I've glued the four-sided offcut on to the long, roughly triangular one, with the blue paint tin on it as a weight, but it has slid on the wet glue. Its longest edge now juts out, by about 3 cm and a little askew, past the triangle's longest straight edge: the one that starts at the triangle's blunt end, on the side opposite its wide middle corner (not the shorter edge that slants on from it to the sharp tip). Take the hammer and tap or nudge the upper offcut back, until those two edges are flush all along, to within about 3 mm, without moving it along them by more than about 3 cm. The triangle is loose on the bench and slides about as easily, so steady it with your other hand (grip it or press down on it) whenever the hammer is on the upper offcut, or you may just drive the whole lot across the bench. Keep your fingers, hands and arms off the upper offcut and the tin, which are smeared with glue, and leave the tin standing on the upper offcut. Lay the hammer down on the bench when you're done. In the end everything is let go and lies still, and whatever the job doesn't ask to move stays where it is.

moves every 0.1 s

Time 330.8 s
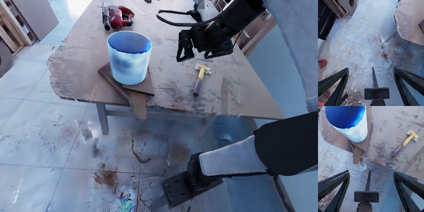C550 R531559346481590540592503539099 L371554284481587546593500537098

R504505505501502500500 L513506506501501500500
R508510510501504500500 L525512511502502500500
R511514514502506500500 L535516515503502501500
R510509512503505500500 L524506511505500502500
R510507513504506500500 L520503512507497503500
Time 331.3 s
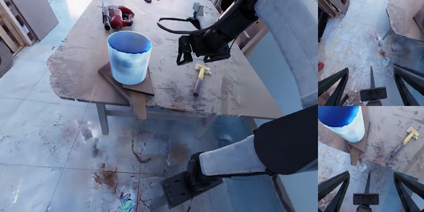C550 R533564349482590540593503536099 L383560287486588546595499530098

R512507514504507500500 L521505515507496503500
R514510516504508500500 L530511518506498502500
R512506513504507500500 L521506514506497502500
R511506513504507500494 L518505514507496502500
R512507515505508501494 L520505515508496502500
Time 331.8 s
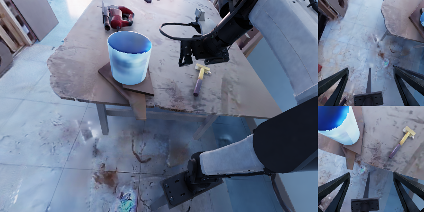C550 R537568354485589543595502530095 L395566292486586549596500527098

R515511516504509501500 L529508518508498502500
R512507513504507500500 L521504515507497501500
R512506514504507500500 L519504516507496501500
R512508516504508500500 L521506517507496501500
R515512517504509500500 L529512520506498502500
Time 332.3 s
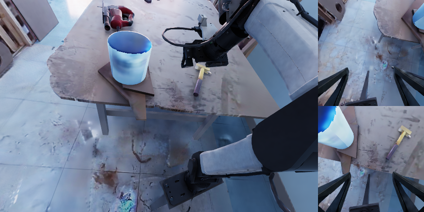C550 R541573358488588547597501523093 L407571296487584553597500524098

R512510514503507500500 L522510516505497501500
R512510516503507500495 L520509518506496501500
R513511517503508500495 L522509519506496501500
R515514519503509501500 L529512521506498502500
R513511515502508501500 L522510517505498501500
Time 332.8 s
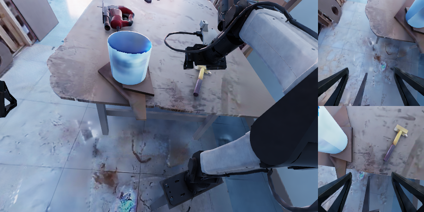C550 R545578363492587549599501516089 L420577302489582555598500520098

R513510516503508500500 L521510517506497501500
R513510516503508500500 L524509519507497501500
R515514518503509500500 L531513521507498501500
R513512514502508500500 L523511517505498501500
R513512515503508500494 L522510517506498501500
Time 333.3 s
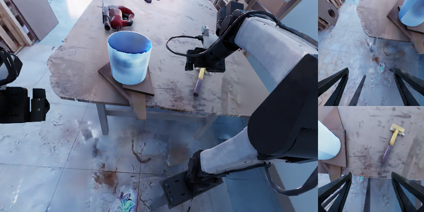C550 R548583368495586551600500509088 L432583307489581558598500518098

R514511516504508500494 L524509519506498501500
R516513518504509500500 L531513521506499501500
R514511515503508500500 L524511517505499501500
R513511516503508500500 L524507518507498500500
R514511516503509500500 L526504520508498500500
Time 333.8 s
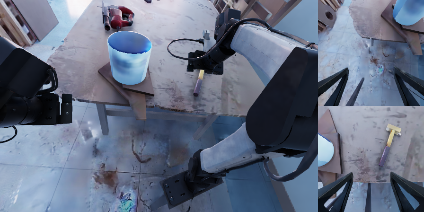C550 R552587372499584554600500502084 L443590311490579560599501516098

R517514518503509500500 L533509523508499500500
R515512514502508500500 L527505519506499500500
R515511514503508500495 L527502521507499500500
R514511516504508500495 L529499523509499499500
R516514518504509500500 L535503525509500499500
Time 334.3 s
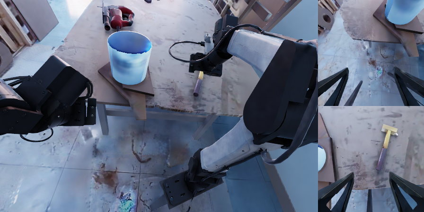C550 R556592377503583555600500495079 L455597317491577563599501513098

R514512514503508500500 L528503519507500500500
R515511514503509500500 L528503519507499500500
R515510515503509500500 L530502522508499500500
R517513518503510500500 L536505524508499499500
R515512514502508500500 L528504519507499500500
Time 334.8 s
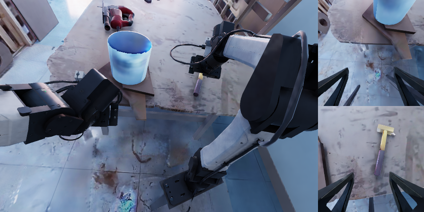C550 R560598382507582556599500488079 L468603322493575566600501509098

R515512514503508500495 L527505518506499500500
R516511515504509500495 L529504520507499500500
R518514517504510500500 L536507524507500500500
R515512513503508500500 L528506518506500500500
R515512513503508500500 L527507517506500500500
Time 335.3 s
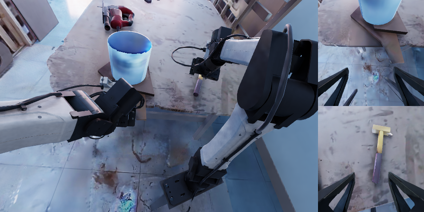C550 R563602387511581557598500481075 L479608327495573568600501506098

R516512514503509500500 L529507518506500500500
R518514516503510500500 L534507522507500500500
R516512513503509500500 L529507517506500500500
R515507513503508499495 L523507513505500501500
R513503513504507499495 L519504513505499501500
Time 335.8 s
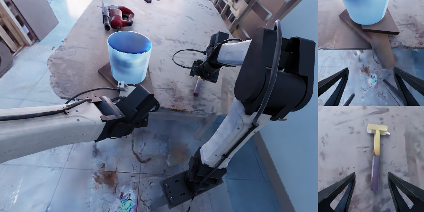C550 R567608391515580557597500474072 L491613332497570571600500504098

R513504512504507499500 L518502514505499501500
R513504512503506500500 L516503512505499501500
R512501511503506500500 L513503509504500502500
R511500510503505500500 L511502508504499502500
R510498510504505499500 L510501508504499502500
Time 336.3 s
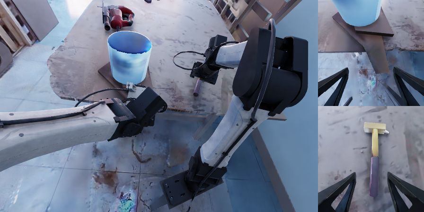C550 R569611392517580557596501471070 L496615335498569573600500503098

R510496511504505499500 L509501508504499502500
R511497510504505499500 L508502507503500502500
R510499510503505499500 L508503507503500502500
R510498509503504499500 L506502505503500502500
R509496508503504499500 L504500504503499502500
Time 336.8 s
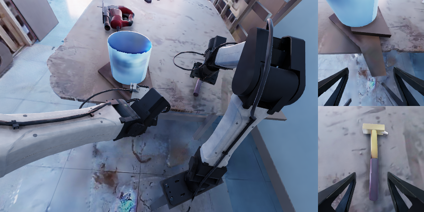C550 R570612393518580558595501469070 L499617336498568573600500502098

R508495508503504500500 L503499503502499502500
R508494507503503500500 L502498504502499502500
R508495507502503500500 L501499504502499502500
R508495507502503500500 L500501502502499502500
R507495507502503499500 L500502502502499503500
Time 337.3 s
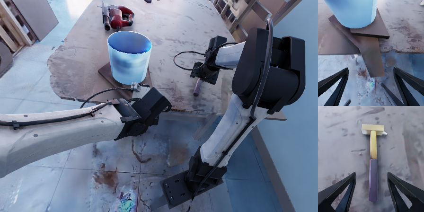C550 R570612394519579558595501468070 L500616337499567574600499502098

R506495506502503500500 L500502502502499503500
R506495506502503500500 L499502502502499503500
R506495506502503500500 L500502502501499503500
R506495506502503499500 L500502502501499503500
R506495506502503499500 L500502502501499503500
R506496505 L499502501501499503500
R505497504 L499503501501499503500
